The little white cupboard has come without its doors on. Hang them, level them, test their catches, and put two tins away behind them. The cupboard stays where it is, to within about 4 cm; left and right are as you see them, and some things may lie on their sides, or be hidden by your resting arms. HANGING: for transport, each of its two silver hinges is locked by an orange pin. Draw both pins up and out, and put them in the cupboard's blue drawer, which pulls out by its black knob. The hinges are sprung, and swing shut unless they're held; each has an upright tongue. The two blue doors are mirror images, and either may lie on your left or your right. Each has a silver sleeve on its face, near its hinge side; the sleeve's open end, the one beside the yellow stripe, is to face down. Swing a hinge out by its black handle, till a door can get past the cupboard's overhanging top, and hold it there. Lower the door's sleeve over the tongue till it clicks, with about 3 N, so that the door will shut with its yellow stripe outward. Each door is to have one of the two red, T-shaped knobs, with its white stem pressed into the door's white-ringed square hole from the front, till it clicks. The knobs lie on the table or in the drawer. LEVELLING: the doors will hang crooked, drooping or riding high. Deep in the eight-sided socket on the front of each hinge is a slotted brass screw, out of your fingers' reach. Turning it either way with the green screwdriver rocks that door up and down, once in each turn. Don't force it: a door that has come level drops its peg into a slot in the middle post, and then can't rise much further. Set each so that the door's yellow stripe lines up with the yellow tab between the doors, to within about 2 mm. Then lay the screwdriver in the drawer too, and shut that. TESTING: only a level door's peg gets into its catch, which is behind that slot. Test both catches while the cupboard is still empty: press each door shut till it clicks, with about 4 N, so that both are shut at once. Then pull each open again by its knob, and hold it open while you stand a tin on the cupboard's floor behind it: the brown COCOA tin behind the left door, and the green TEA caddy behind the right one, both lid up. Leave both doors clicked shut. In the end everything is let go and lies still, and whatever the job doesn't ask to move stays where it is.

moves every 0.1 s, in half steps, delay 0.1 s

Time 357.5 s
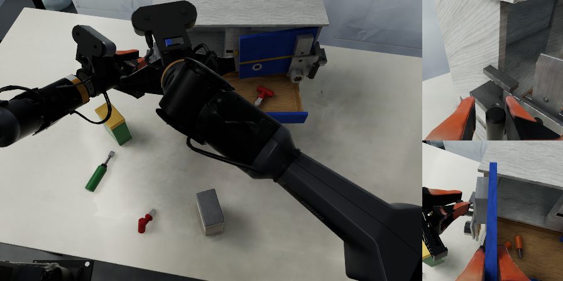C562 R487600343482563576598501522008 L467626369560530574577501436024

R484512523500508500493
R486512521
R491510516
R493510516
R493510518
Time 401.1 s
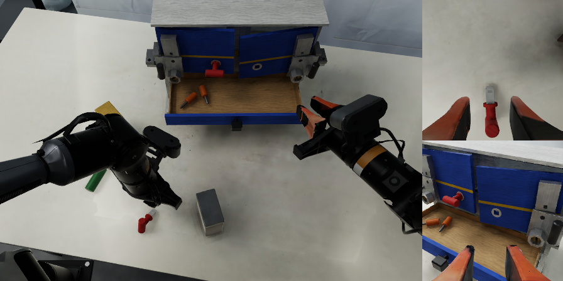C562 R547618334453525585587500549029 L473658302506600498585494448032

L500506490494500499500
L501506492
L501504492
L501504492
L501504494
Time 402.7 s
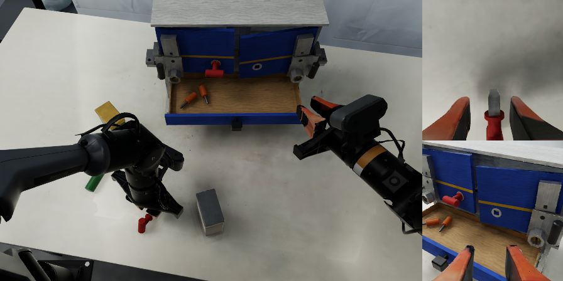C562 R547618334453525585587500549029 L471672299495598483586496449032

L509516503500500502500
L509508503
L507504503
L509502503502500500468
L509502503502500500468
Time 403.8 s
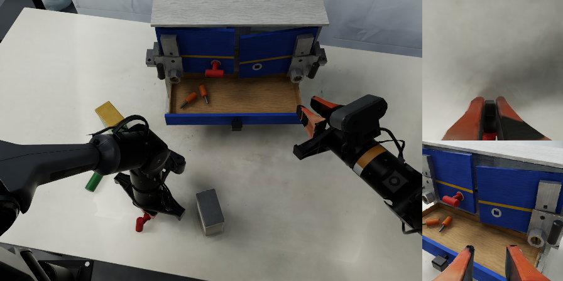C562 R547618334453525585587500549029 L471674299494598482586497450009

L503452504517500481491
L500444500516500479491
L498462498510500486491
L496480499505500493491
L493490497
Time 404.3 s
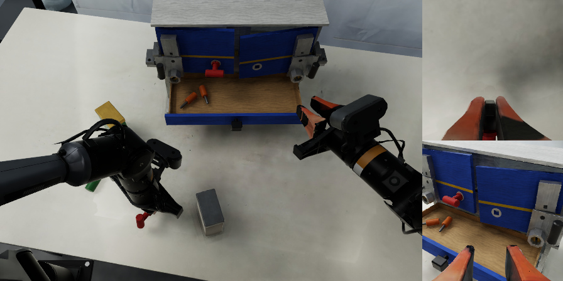C562 R547618334453525585587500549029 L473667299504600492586492449009

L493494497
L494494499
L494494499
L496496499
L496496499
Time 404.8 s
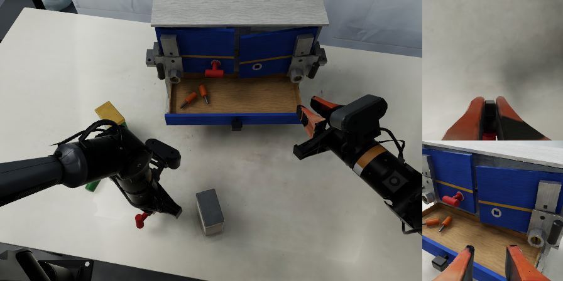C562 R547618334453525585587500549029 L473666299505600492586492449009

L496498499
hold
hold
hold
hold
R487486504493510507523 L514472508500490488491
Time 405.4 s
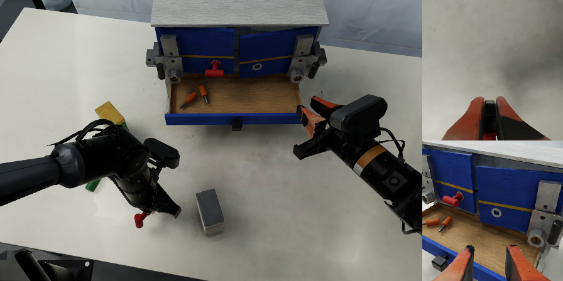C562 R547618334453525585587500549029 L472666299505600493586492449009

R475472507484520515523 L527444515499480474491
R449462489469526528512 L554416529501470459491
R431456470456530538500 L577396541505464448491
R422464439447526542500 L595394552506460444491
R422474419441522543500 L604398556504458442491
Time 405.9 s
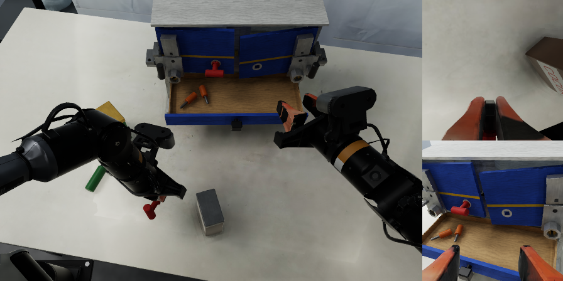C562 R536611330461536585592525531053 L482651304532595497589469467009

R433486409444516539500 L603396563504458442491
R443492409449512532500 L600390569504456442491
R458494424461508521500 L592384571504456442491
R469496439470504516500 L586378572504456442491
R480494459481500509500 L584390570502460445491
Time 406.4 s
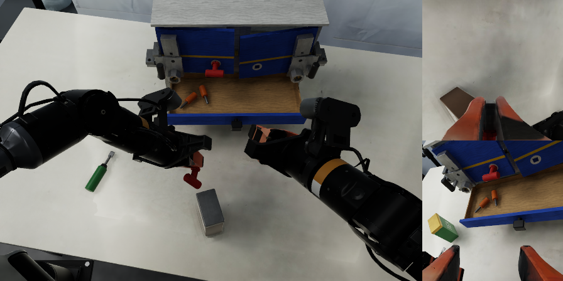C562 R525610313459554573585551510053 L502632315564576511577436492009

R485494472489500506500 L584402568503464447491
R489492486 L574426560500470457491
R493490493 L562448552500474467491
R496488499 L547468534500482478491
R496488501 L535476526501486484491
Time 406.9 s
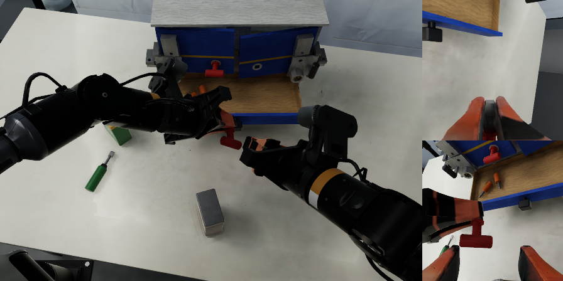C562 R524611309458558570584554506053 L514619326578556526557418507009

R498488500 L523484516500492490491
R498488500 L514488512501496494491
R498490500 L512490508
R498494500 L511490506
L509490506
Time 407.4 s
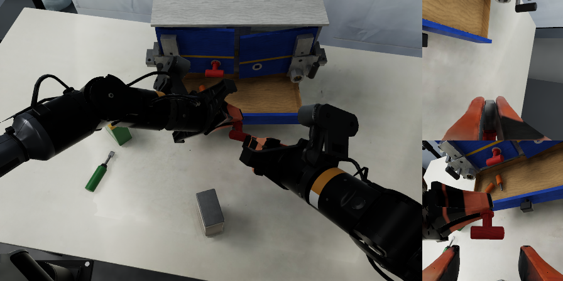C562 R523609309457557570584554507053 L516618327579554528554416509009

L509490506
L507492507
L505496503
hold
hold
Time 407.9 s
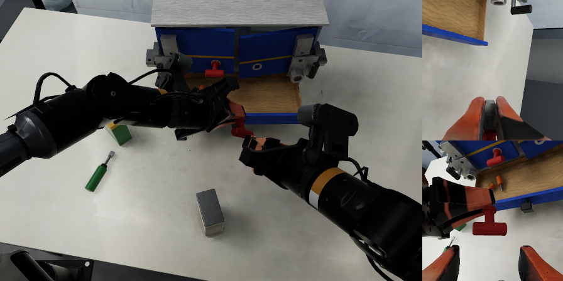C562 R523609309457557570584554507053 L517617328580553529553416508009

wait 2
R491512516
R481522528500498500500
R479522530
R479522532
R483520531502498500500
R485520529
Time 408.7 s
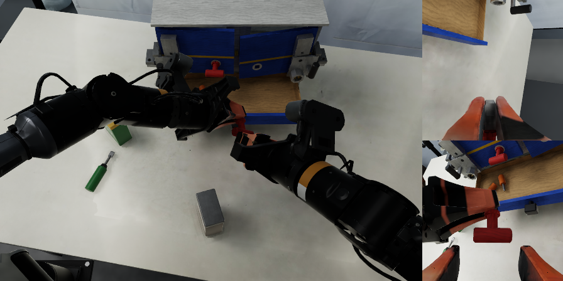C562 R520613313457557570584554508053 L517617328580553529553416508009

R488516525
R490514522
R492514522
R492514522
R491514520
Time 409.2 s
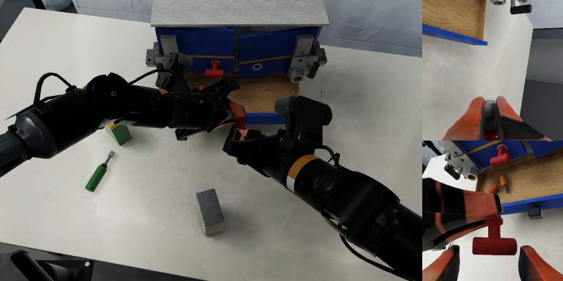C562 R518615316456557570584553509053 L517617328580553529553416509009

R491514520
R495510515
R498508511
R499506508500500502472
R499506508500500502472
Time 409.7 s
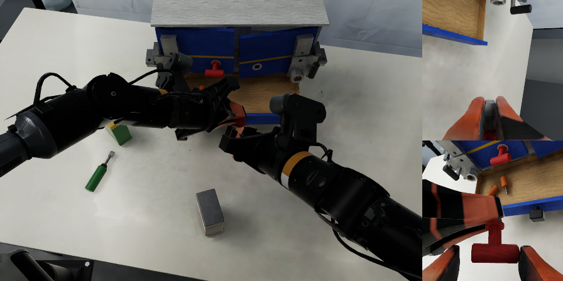C562 R518617318457557570584553508041 L517617328580553530553415508009

R495504507500498502485
R493502505500498502487
R495502505500498502487
R494502503500498502487
R494502503 L501500496
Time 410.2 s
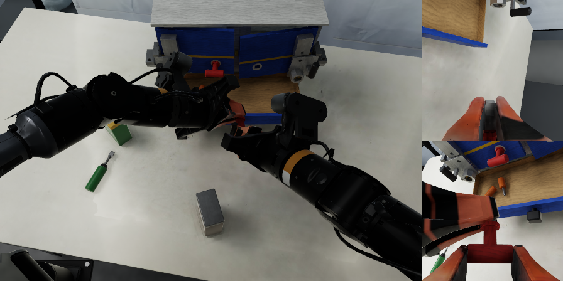C562 R518617319457557570584553509039 L517617329579553530553415508009

R496502501 L501500494
L503500493
L503500493
L503500493
L503500493
L503500493
L501500496
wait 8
L502500498500500500523
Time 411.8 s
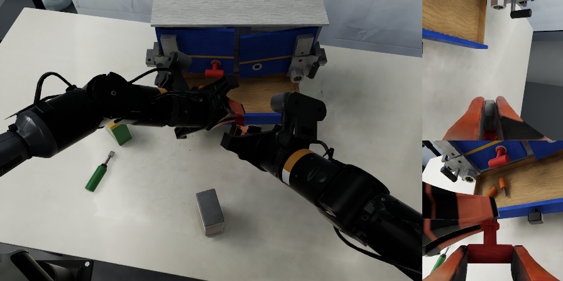C562 R517617319456556570584553510039 L517617329579553531553416508009

L502500498500500500523
L500500500500500500516
R504498499 L494500509
R506502497 L489498520504494501500
R506502497 L489498520504494501500
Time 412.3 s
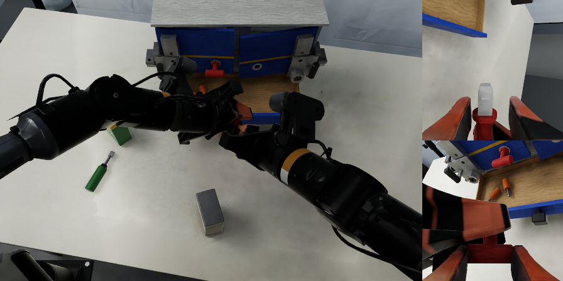C562 R516617319455555570583555510039 L519617326581553526553415509031

R506502499 L493498516504496501500
R506500499 L492500514
R504498499 L496500509
R502496502 L497500507
R500496502
